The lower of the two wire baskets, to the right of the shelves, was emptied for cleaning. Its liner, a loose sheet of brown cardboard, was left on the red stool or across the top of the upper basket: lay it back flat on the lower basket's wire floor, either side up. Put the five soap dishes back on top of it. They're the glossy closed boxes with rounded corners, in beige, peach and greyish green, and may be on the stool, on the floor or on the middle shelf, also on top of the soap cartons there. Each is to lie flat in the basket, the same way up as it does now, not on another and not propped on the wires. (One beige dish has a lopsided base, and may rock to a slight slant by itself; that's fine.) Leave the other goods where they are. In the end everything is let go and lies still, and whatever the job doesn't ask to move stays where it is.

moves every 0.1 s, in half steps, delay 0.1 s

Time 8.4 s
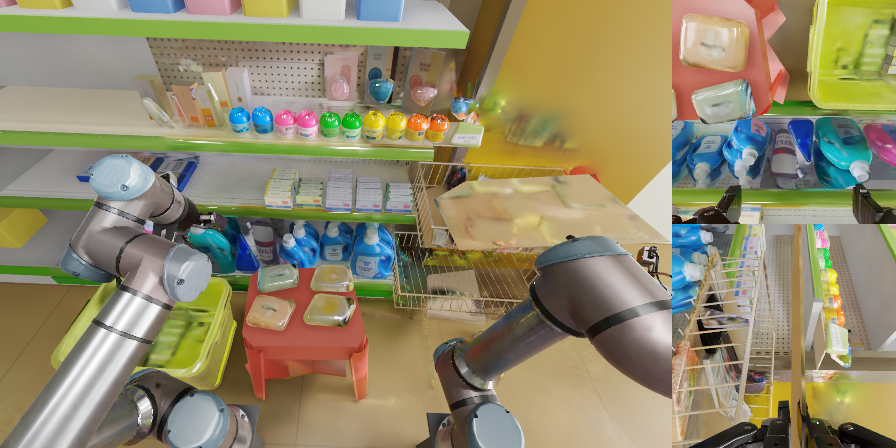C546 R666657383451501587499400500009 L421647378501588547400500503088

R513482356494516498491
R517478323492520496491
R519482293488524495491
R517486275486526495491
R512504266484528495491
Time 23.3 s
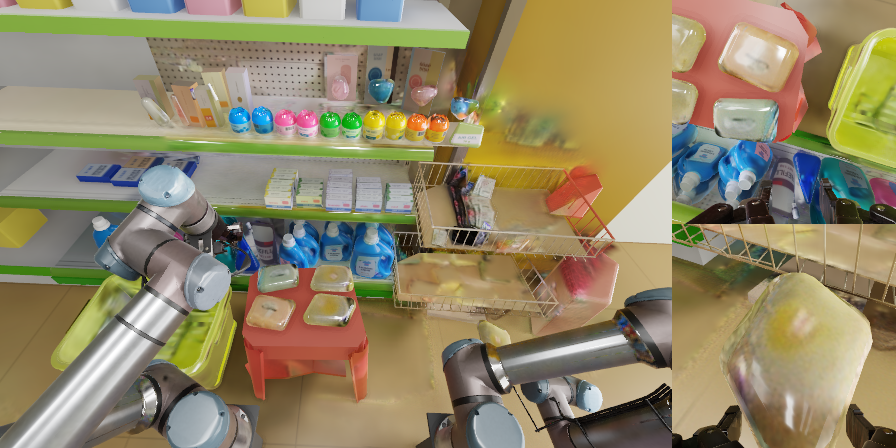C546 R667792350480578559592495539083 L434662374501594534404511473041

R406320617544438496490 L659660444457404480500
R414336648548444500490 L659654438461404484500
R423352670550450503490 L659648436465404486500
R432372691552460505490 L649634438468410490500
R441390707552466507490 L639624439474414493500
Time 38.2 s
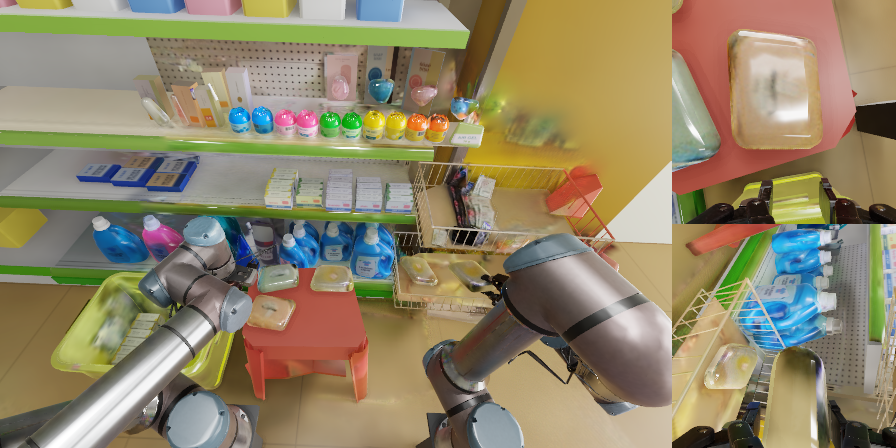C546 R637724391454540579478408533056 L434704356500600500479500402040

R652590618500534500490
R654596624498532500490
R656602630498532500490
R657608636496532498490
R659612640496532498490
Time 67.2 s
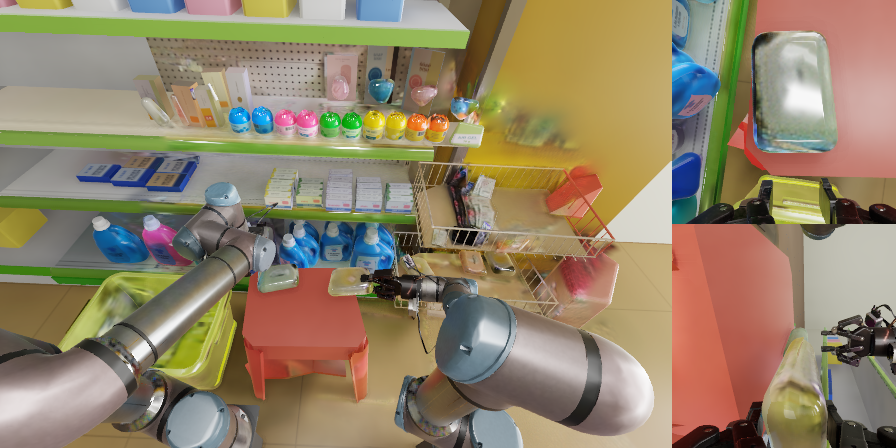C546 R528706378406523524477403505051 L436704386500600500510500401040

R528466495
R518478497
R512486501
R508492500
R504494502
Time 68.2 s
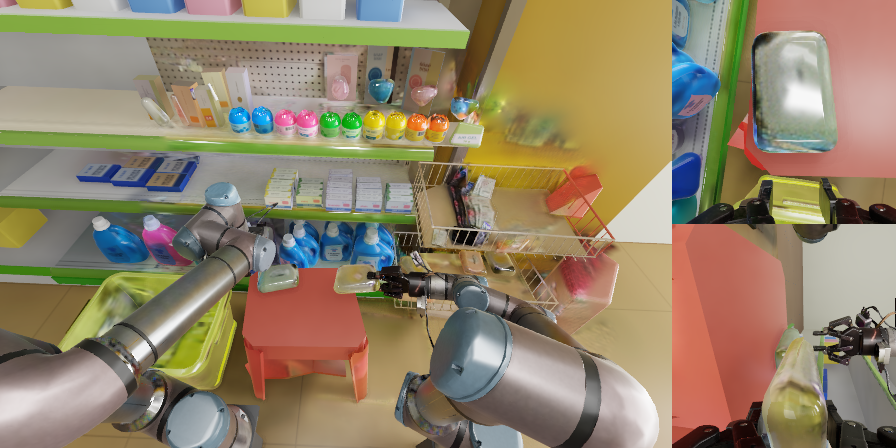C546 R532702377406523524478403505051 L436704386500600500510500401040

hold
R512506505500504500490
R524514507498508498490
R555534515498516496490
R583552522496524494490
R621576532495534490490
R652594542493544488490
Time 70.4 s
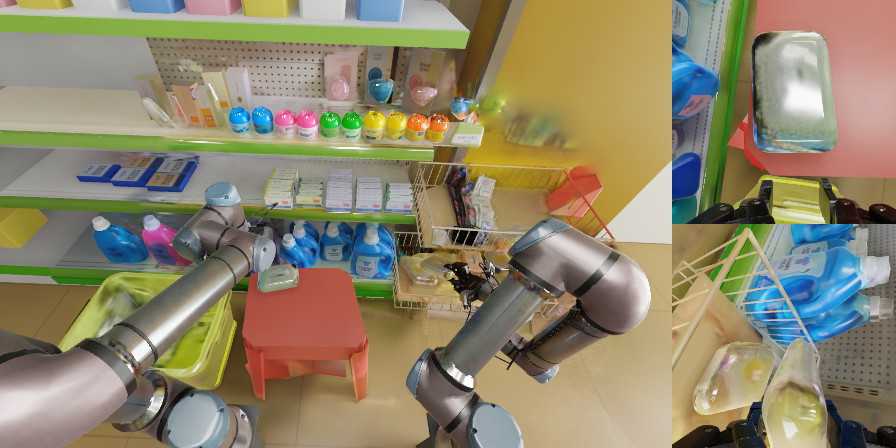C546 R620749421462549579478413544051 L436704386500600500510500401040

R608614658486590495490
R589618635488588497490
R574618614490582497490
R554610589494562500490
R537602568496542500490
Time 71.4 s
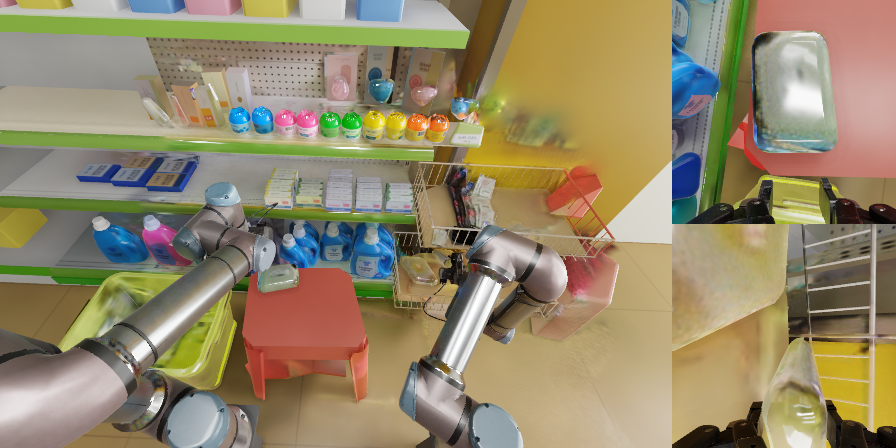C546 R639777451511557582505418557051 L436704386500600500510500401040

R498510502
R498508500
R498506500
R498504498
hold
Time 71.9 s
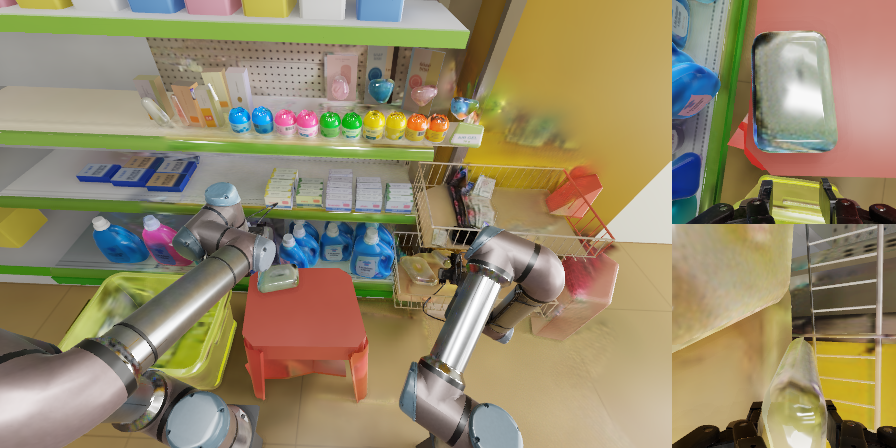C546 R639778452511557581505418557051 L436704386500600500510500401040

hold
R498502498500500502527 L500514500
R498502498500500502527 L500528500
R497494488500500502527 L500554500
R495486476500500500527 L500578500
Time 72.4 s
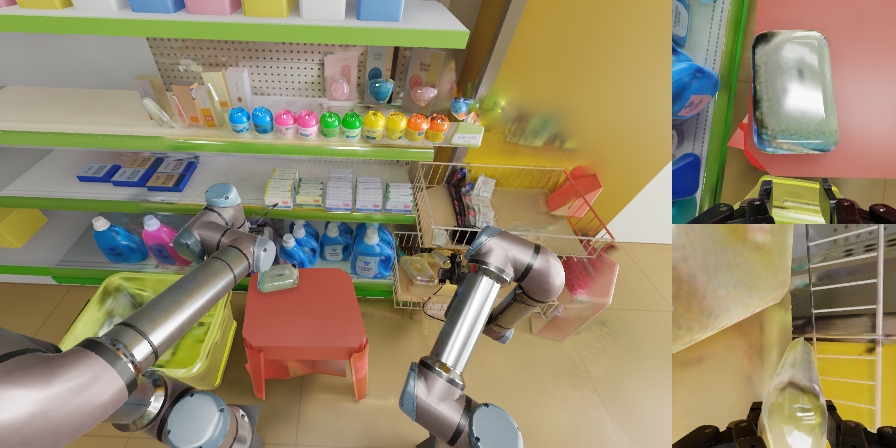C546 R639779452511557581506418557051 L436705386500600500510500401040

R494460454500500500527 L502584500500502500500
R495430436502500498513 L504584500
R493388432504500500500 L516562505500510500500
R491358433504498504500 L528542509500516500500
R480350427511492521500 L545524518500528500500
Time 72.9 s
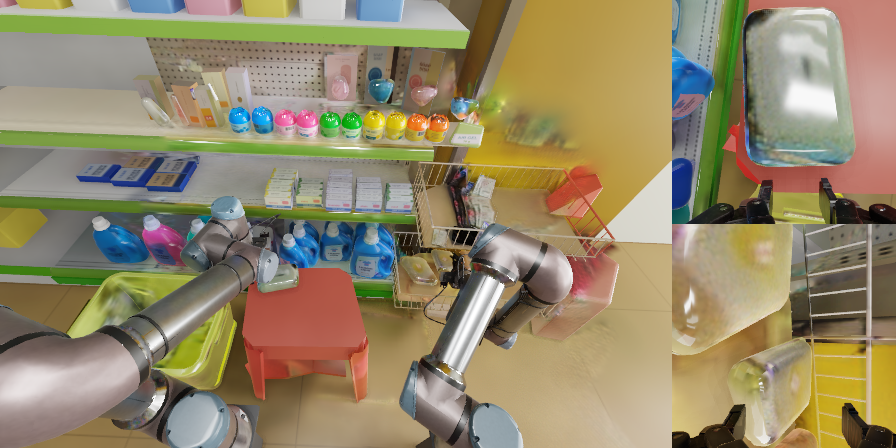C546 R638772444510557581506418557078 L436716386500600500509500400040

R466352420518486535500 L561512523500536500500
R449356403523478555500 L579506528500546500500
R434358388526470573500 L592502533502554500500
R408368371522458573500 L607500527502560500500
R387376358519448569500 L615500522502562500500
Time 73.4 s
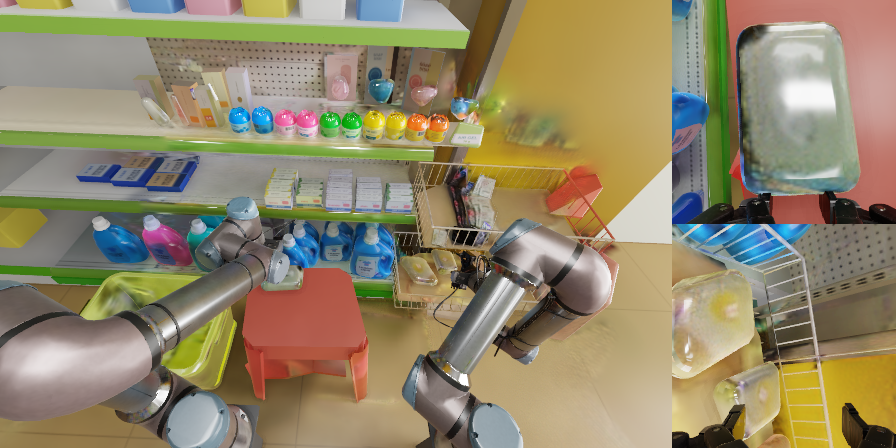C546 R632752432492551586519417552078 L446718389500600500490500401040

R377398362513442551500 L626500504500552500500
R373418367512442533500 L633500489500542500500
R370440379513444515500 L636500471500526500500
R370458385514446503500 L636500459500516500500
R361474389516444491500 L637500447500502500500
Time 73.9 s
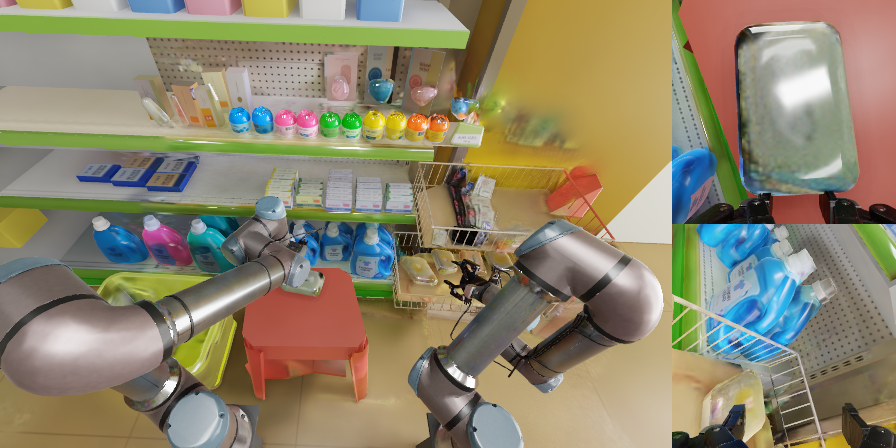C546 R614739412455540580524419554078 L464718390500600500465500406040

R353486388519442481500 L635500441500492500500
R342486384525436477500 L633500437500480500500
R334486381529432473500 L632500433500472500500
R324472381533424476500 L623498438500470500500
R316458380537420478500 L615498444500470500500
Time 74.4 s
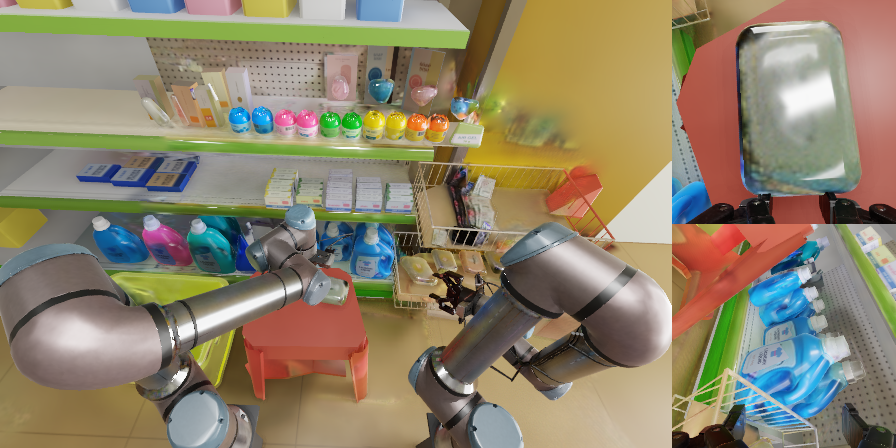C546 R592737395435538566500413550078 L484718381500600500470500405040

R314436384541414486500 L594498457500474500500
R315418388544410492500 L576498468500480500500
R331404403542414500500 L549500478500486500500
R346394416540418506500 L531500488500492500500
R371400431534430510500 L508492496
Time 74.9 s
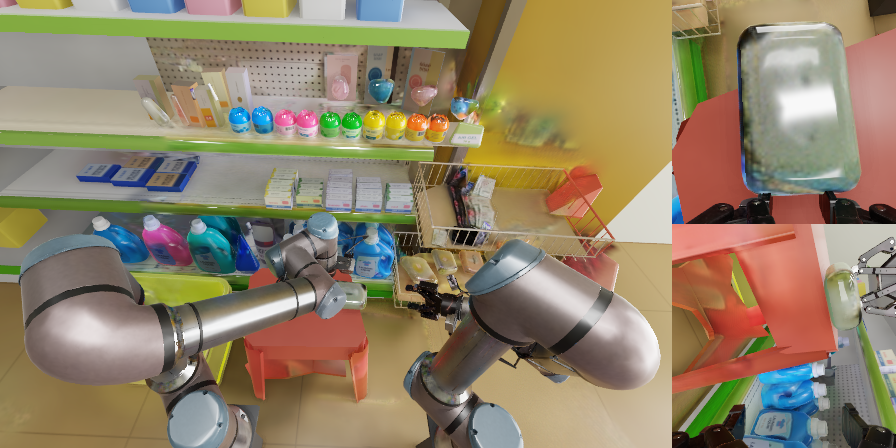C546 R564728378414533539476406526078 L498718375500600500482500402040

R393406444527440511500 L492482504
R420424460521454511500 L482450509
R441440471516466509500 L473418511
R463460482510478505500 L459390510
R478476491506486502500 L446374507
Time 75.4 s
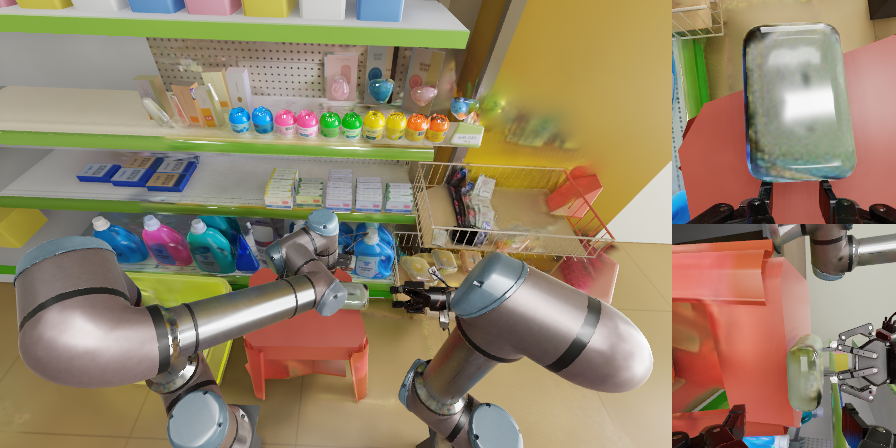C546 R549716370404524516477403506078 L497714375500600500483500401040

R488486495504492500500 L434384505
R496492500 L426398502500502500500
R498496500 L434424501
L444444499
L460464500
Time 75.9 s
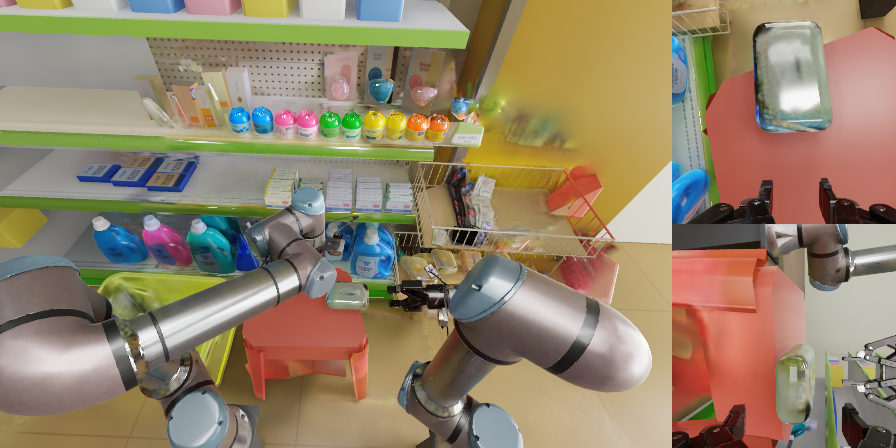C546 R546714369403523512477403503078 L488698376500600500483500401040

L476478501
L486486499
L492492500
L496494500
L498496500
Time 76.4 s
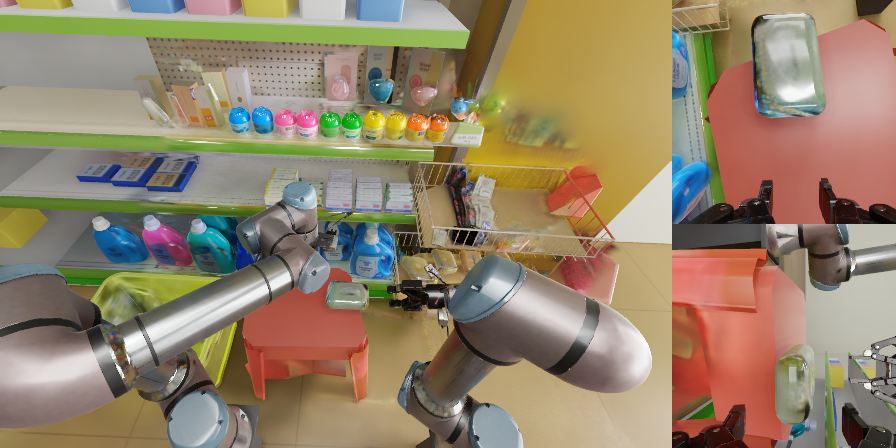C546 R546713369403523512477403503078 L484695376500600499483499402040

hold
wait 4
R490502503
R478504507
R451508512
R427512516
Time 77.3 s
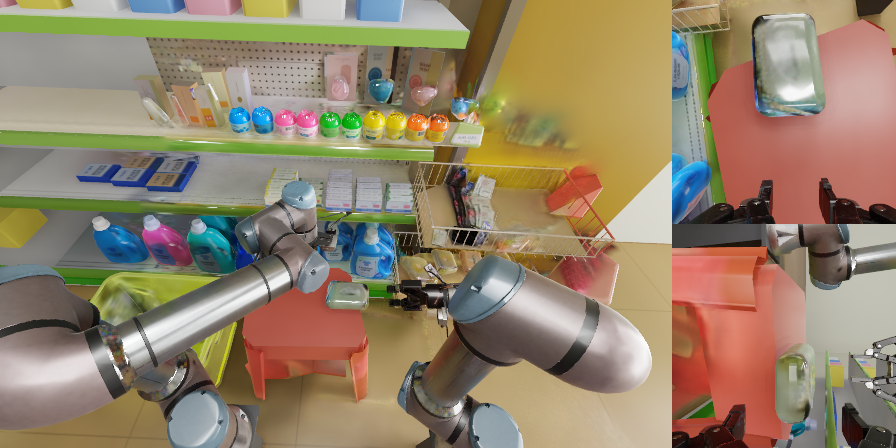C546 R545714370403523512477403502078 L484694376500600500483500402040

R411516517
R403516517
R405514515
R409512511
R427510508
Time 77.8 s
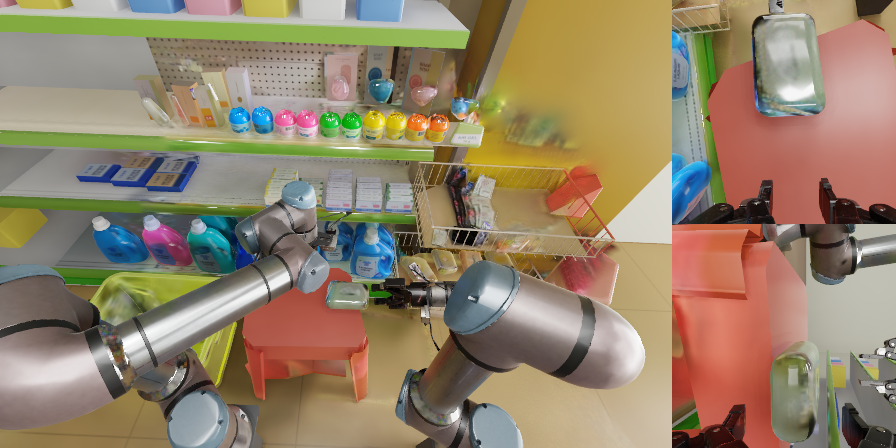C546 R533716373403523512477403503078 L484694376500600500483500402040

R442508505
R462506502
R476504501
R486502499
R492500500
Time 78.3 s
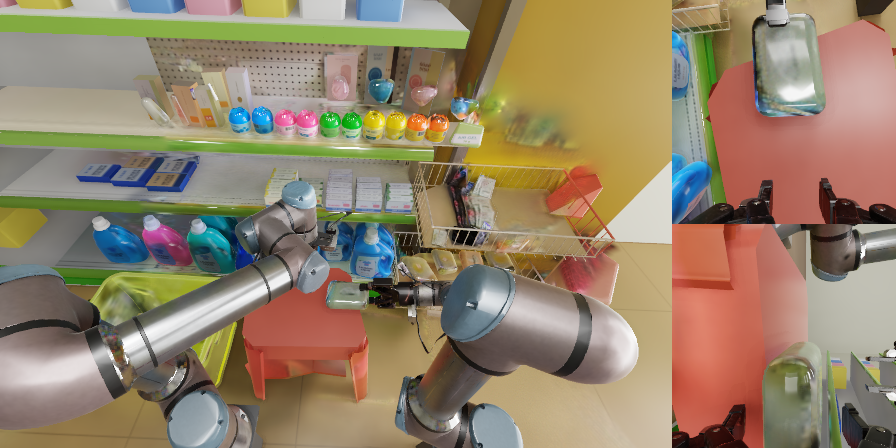C546 R526717373403523512477403503078 L484694376500600500483500402040

R496500500
hold
hold
hold
hold
R500500500500500500460
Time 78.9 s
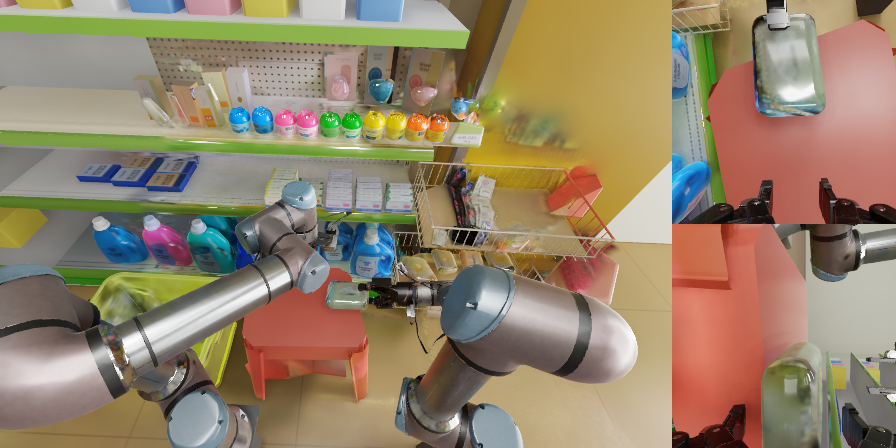C546 R525717373403523512477403503078 L484694376500600500483500402040

R500500500500500500460
R500500500500500500460
hold
R500500500500500500460
R500500500500500500460
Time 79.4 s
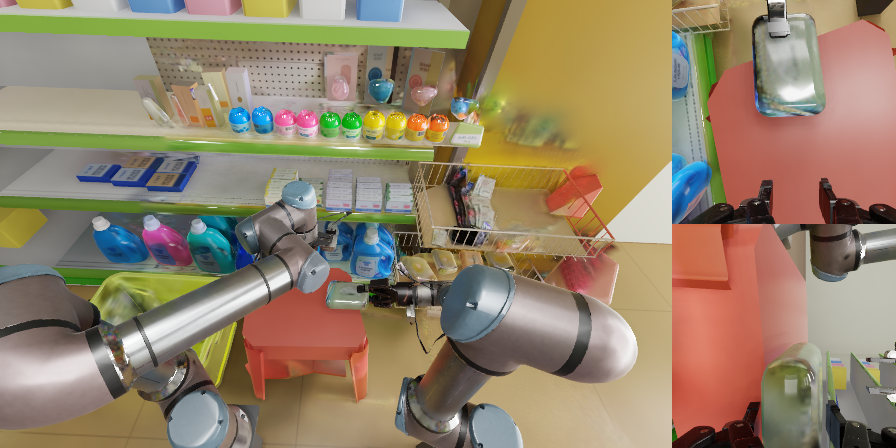C546 R525717373403523512477403503050 L484694376500600500483500402040

R500500500500500500460
R500500500500500500460
R500500500500500500460
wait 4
R502488500
R502476500
R512448499
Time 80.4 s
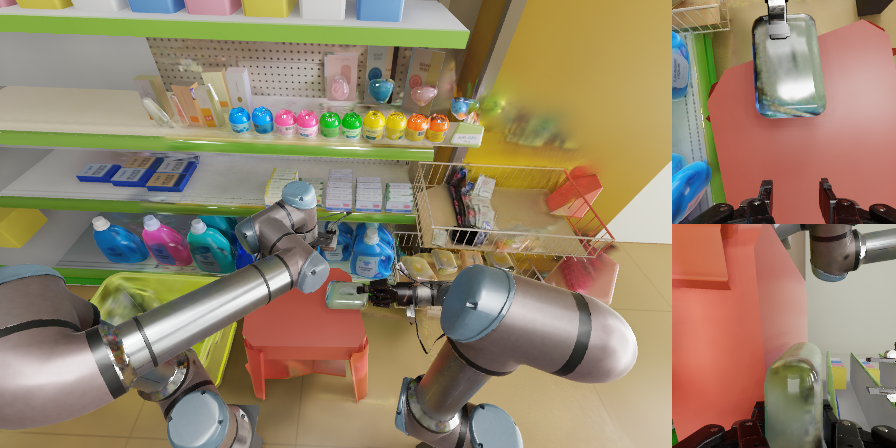C546 R525717373403523512477403503045 L484694376500600500483500402040

R522426499
R534420498
R544422494
R542436494
R538448494
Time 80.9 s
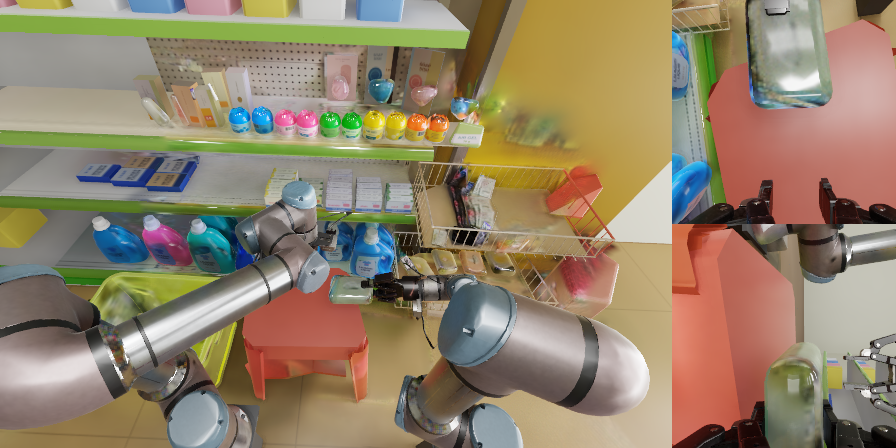C546 R528707373403523512477403503045 L484694376500600500483500402040

R528466495
R518478497
R510488499
R506494500
R502496500
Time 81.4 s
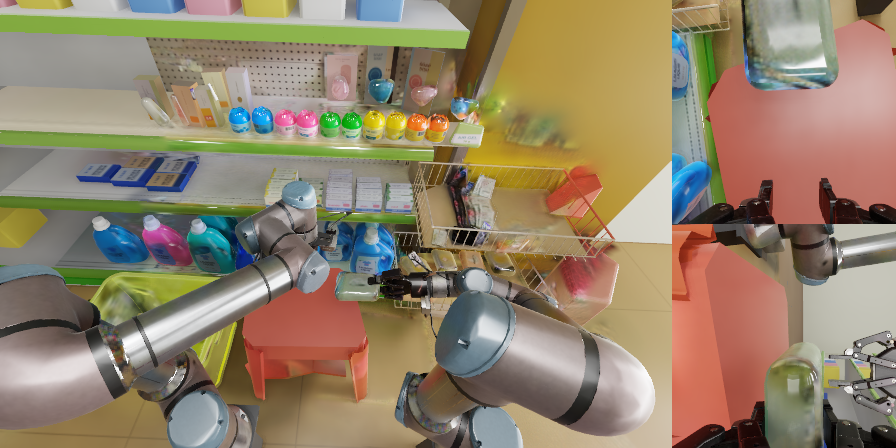C546 R532702372403523512477403503045 L484694376500600500483500402040

hold
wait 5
R512506507500506500490
R523510511500512498490
R555520525498528494490
R582528538497542490490
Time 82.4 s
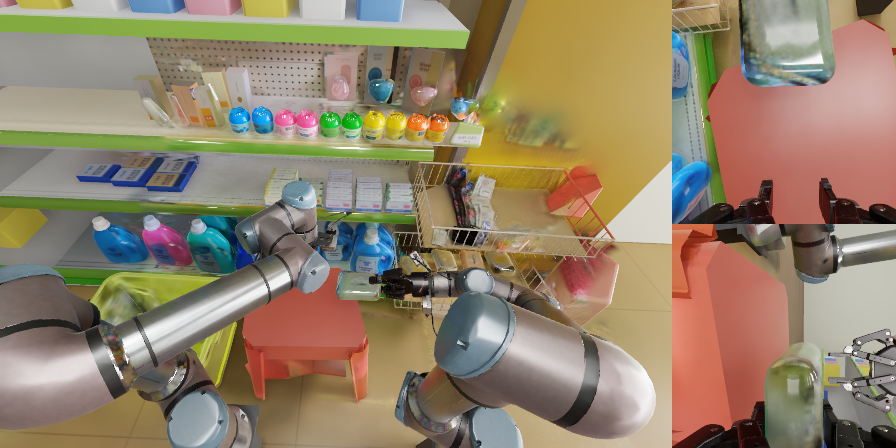C546 R534702373404523514477403503045 L484694376500600500483500402040

R615540554495558486490
R643548565493572484490
R653552568493576484490
R657552568491576484490
R649550562491572486490
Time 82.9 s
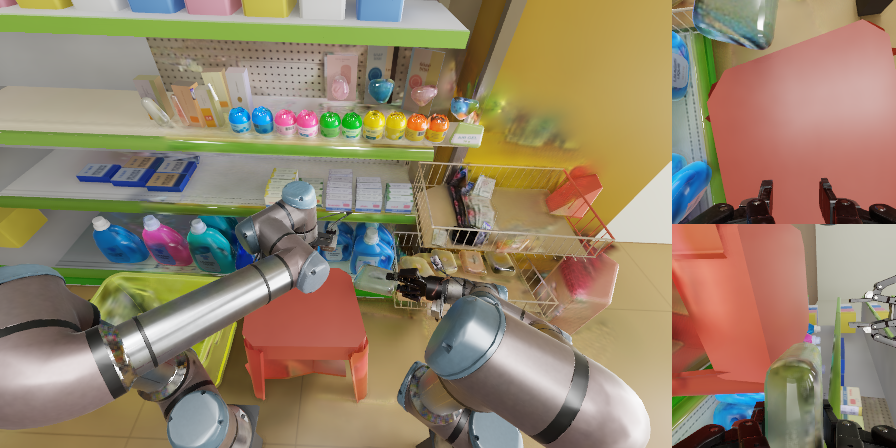C546 R551709381414531540472405513045 L484694376500600500483500402040

R641548557491568486490
R633546553491562488490
R628546549489560489490
R628548547489558489490
R628552545486558491490
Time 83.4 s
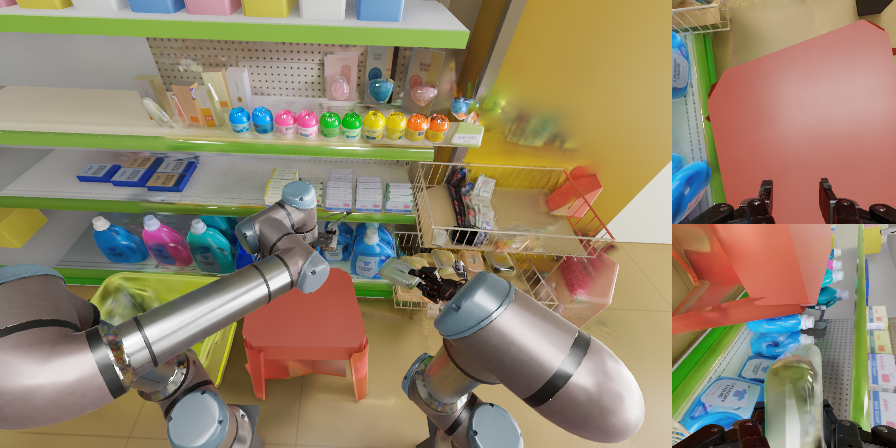C546 R572716390435540565472408528045 L484694376500600500483500402040

R644562545484560491490
R658572548484564491490
R668578551484570493490
R674582553486576493490
R673576555490584495490
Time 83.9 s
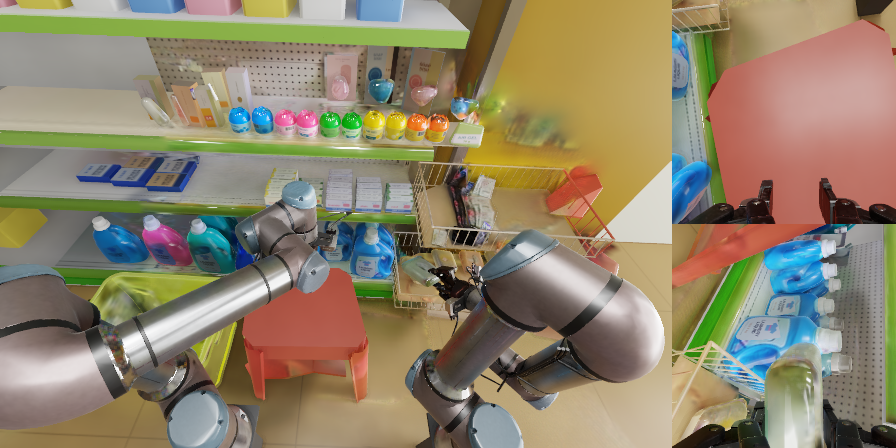C546 R594726398461548578478412543045 L484694376500600500483500402040

R671570557494592498490
R661560558502600500490
R653550558508604500490
R639538557514608501490
R629530555518608499490
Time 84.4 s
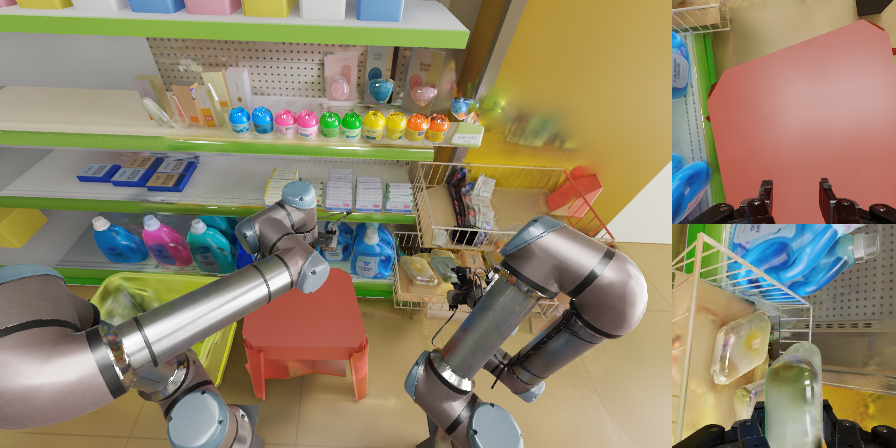C546 R620736406502552585500415552045 L484694376500600500483500402040

R620528552518608497490
R614528548516606495490
R606534541512604497490
R600542535508602496490
R593554529504598500490
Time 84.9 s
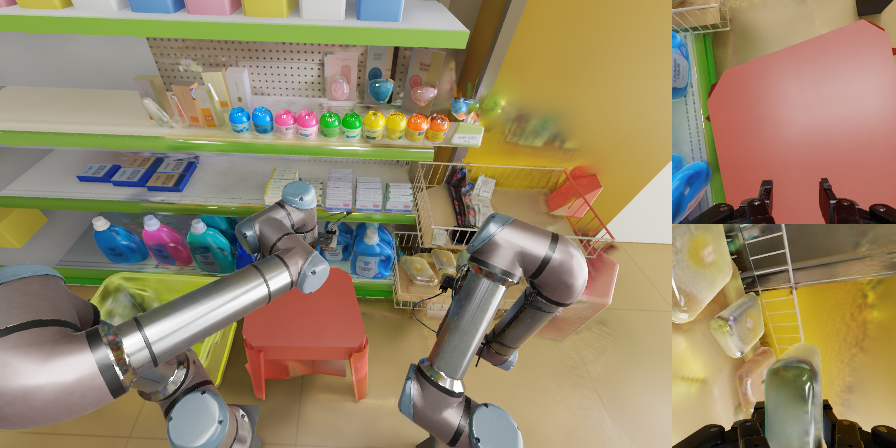C546 R640742415553546572526411537045 L484694376500600500483500402040

R589564523500594502490
R581578514496590506490
R578588508493586510490
R572598502491582516490
R570606498491578520490
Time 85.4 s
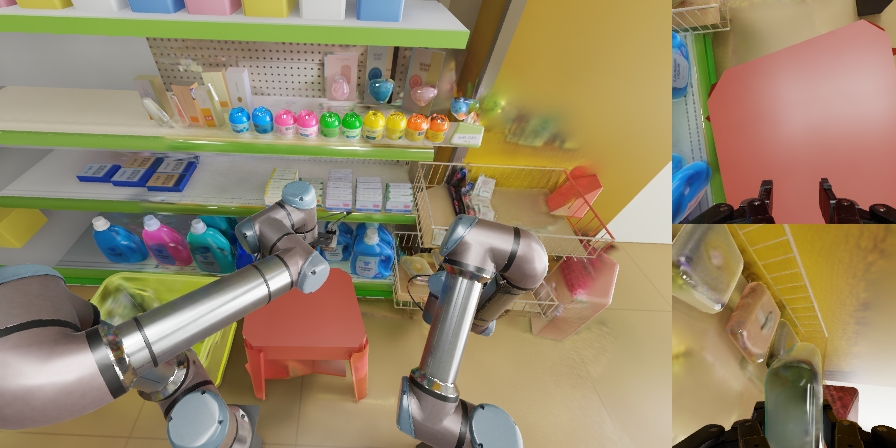C546 R654753418578549539544413521045 L484694376500600500483500402040

R566610495491572520490
R564612493493566520490
R556604493495550516490
R552598493497536512490
R542580494498522506490
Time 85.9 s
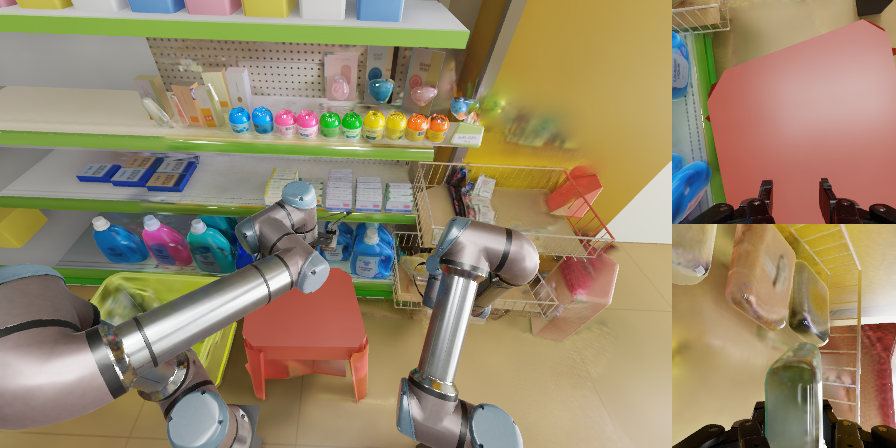C546 R663767417581557512557418508045 L484694376500600500483500402040

R532566496498512504490
R520546497498506502490
R512530497
R506518496
R502512498
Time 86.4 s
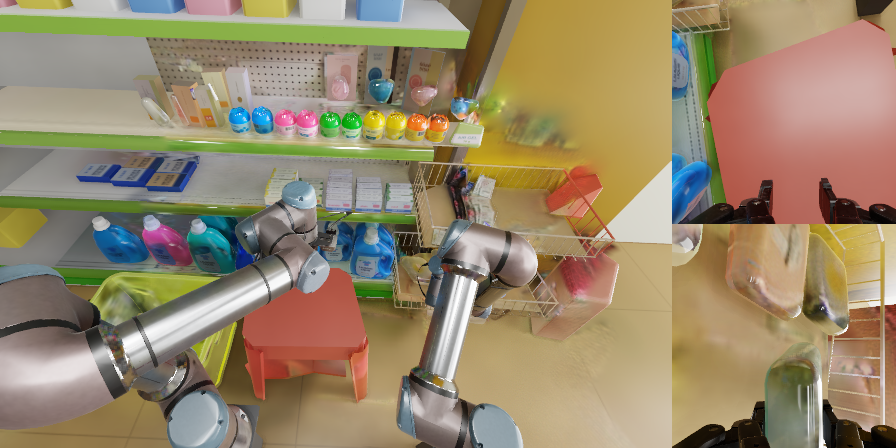C546 R667776417581559505559419504045 L484694376500600500483500402040

R500508498
R500506498
R500504498
hold
hold
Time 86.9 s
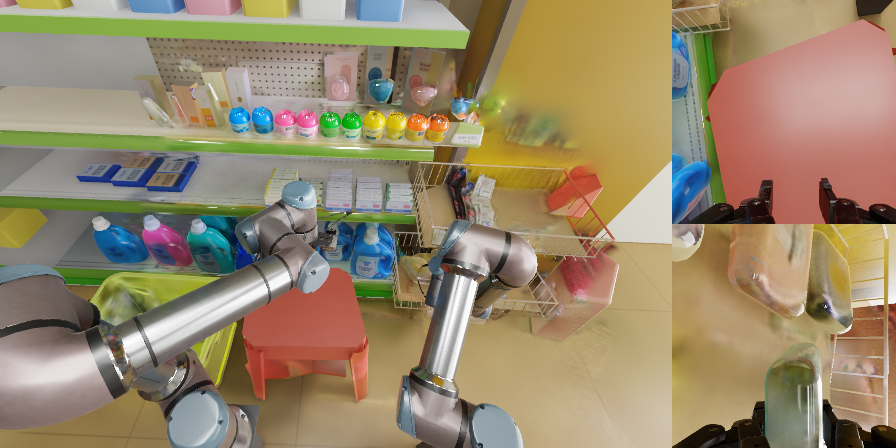C546 R667777417581559505559419504045 L484694376500600500483500402040

hold
hold
R500500500500500500540 L500500500500500500540
R500500500500500500540 L500500500500500500540
R500500500500500500540 L500500500500500500540
R500500500500500500540 L500500500500500500540
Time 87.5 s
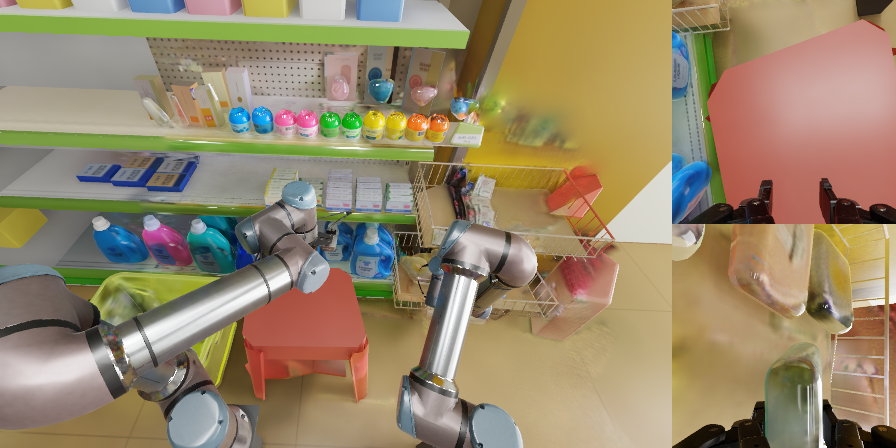C546 R667777417581559505559419504045 L484694376500600500483500402049

R500500500500500500540 L500500500500500500532
R500500500500500500527 L500500500500500500516
R500500500500500500513 L500500500500500500507
L500500500500500500507
hold
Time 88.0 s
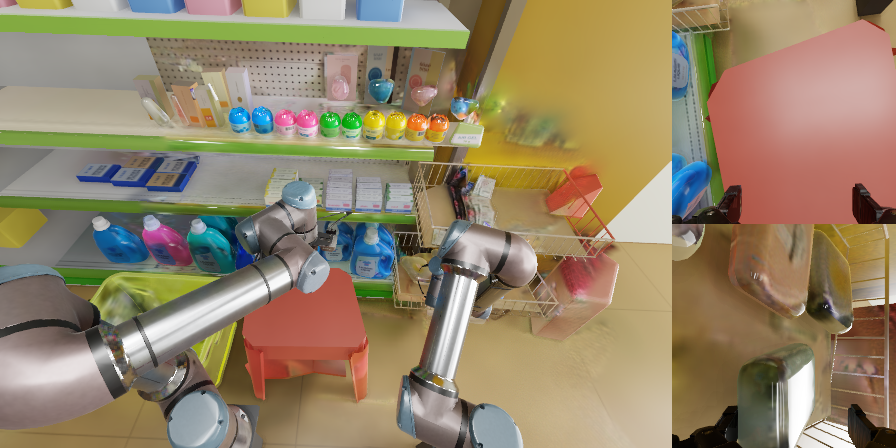C546 R667777417581559505559419504086 L484694376500600500483500402088

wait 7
R488492499
R478484499
R454460498500498498500
R434436501502494494500
R436410505503482484500
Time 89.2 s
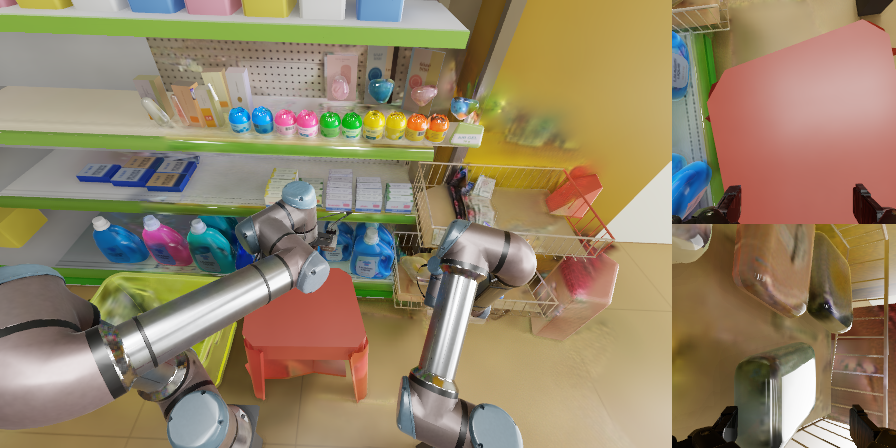C546 R665776416581559505559419505087 L484694376500600500483500402088

R443390509505468476500
R455366510508452466500
R465348510510442460500
R483348485510432470500
R496354462507428480500
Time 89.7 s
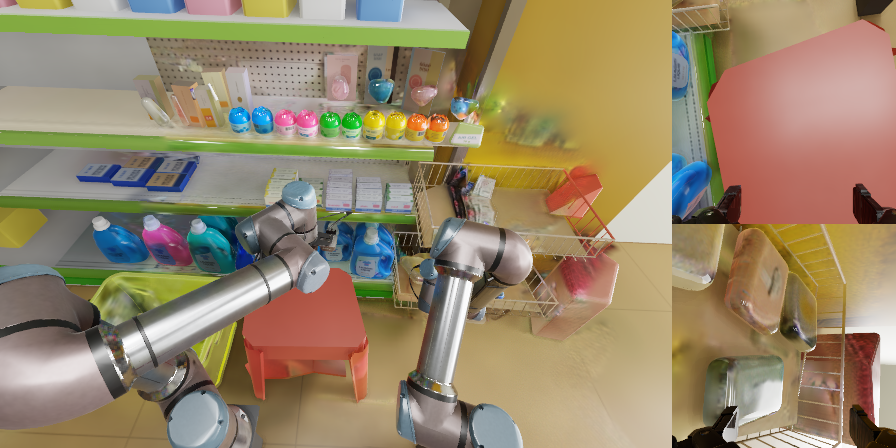C546 R657760417585549522547413512087 L484694376500600500483500402088

R526382415498428502500
R546408378487430521500
R564438351478432531500
R574458336474434535500
R574476344479438527500
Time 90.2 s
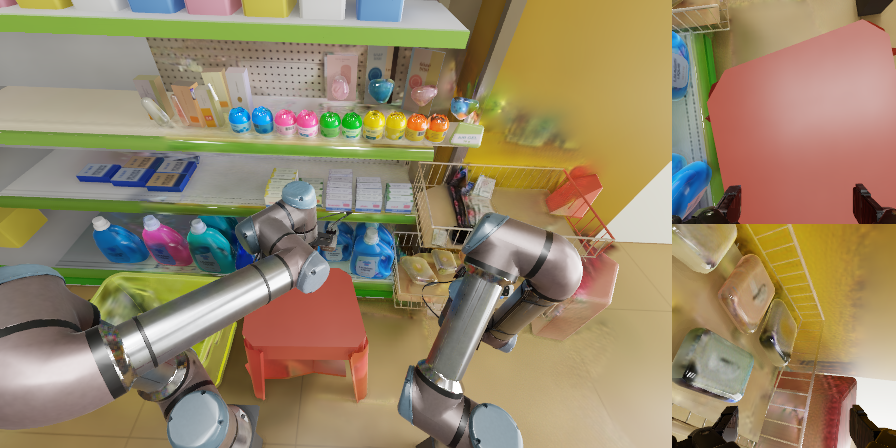C546 R663744405570552549542415531087 L484694376500600500483500402088

R569486355485440519500
R560490381493448512500
R553494405500454504500
R542494430502466500500
R533496450504474498500
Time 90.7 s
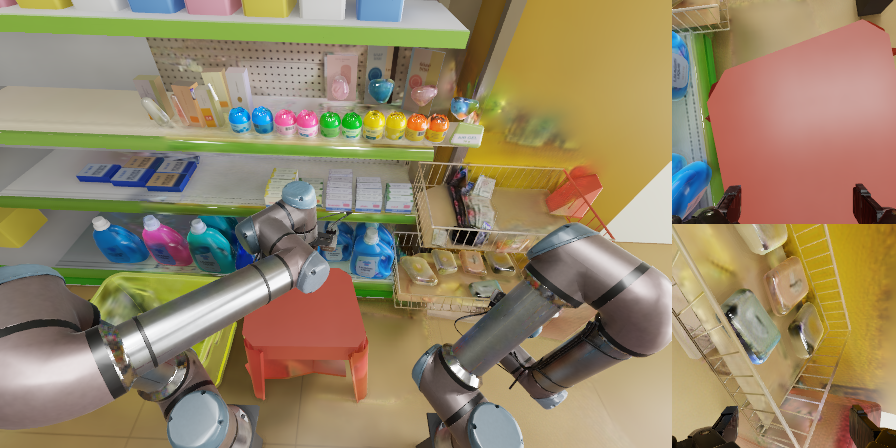C546 R674743384547563561538423550087 L484694376500600500483500402088

R522496467504484498500
R513496481502490498500
R507498490
R502498496
hold
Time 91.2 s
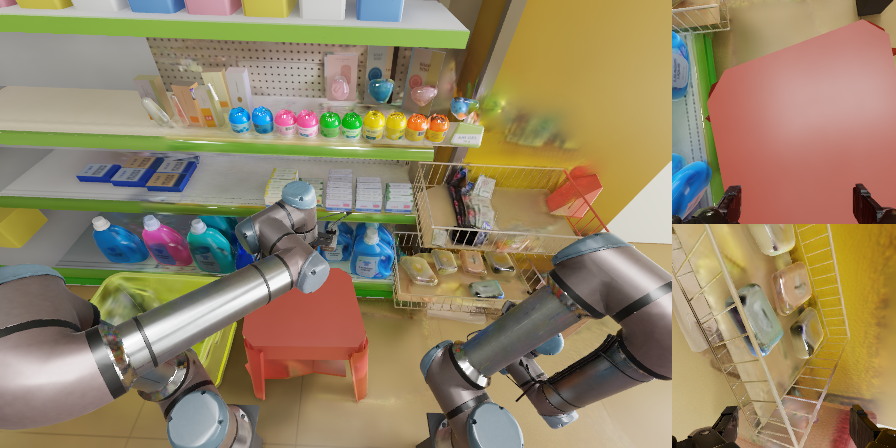C546 R677742379542562566533422552087 L484694376500600500483500402088

hold
hold
hold
hold
hold
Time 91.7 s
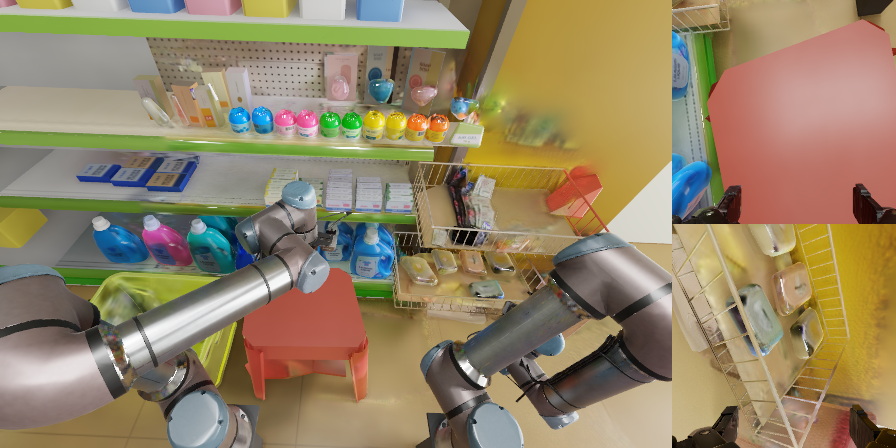C546 R677742379542562566533421553087 L484694376500600500483500402088

hold
hold
hold
hold
hold
